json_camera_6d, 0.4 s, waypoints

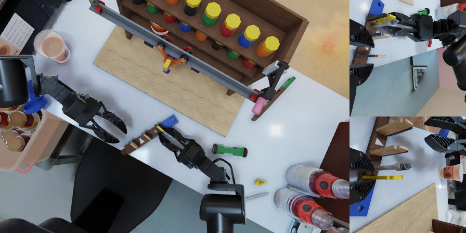R -39 60 807, -71 -50 50, 63 -77 13, 15. L -176 58 717, 62 60 51, -64 76 -12, 28. Camera 840, 9 -9 -99
{"right": {"position": [-0.039, 0.060, 0.807], "rotation": [-0.314, -0.405, -0.859, 0.630, -0.766, 0.130], "gripper": 0.015}, "left": {"position": [-0.176, 0.058, 0.717], "rotation": [0.462, 0.248, -0.851, -0.635, 0.763, -0.123], "gripper": 0.028}}

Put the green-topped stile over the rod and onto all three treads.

{"right": {"position": [0.002, 0.076, 0.786], "rotation": [-0.302, -0.413, -0.859, 0.669, -0.734, 0.118], "gripper": 0.015}, "left": {"position": [-0.176, 0.058, 0.717], "rotation": [0.463, 0.249, -0.850, -0.635, 0.763, -0.122], "gripper": 0.028}}
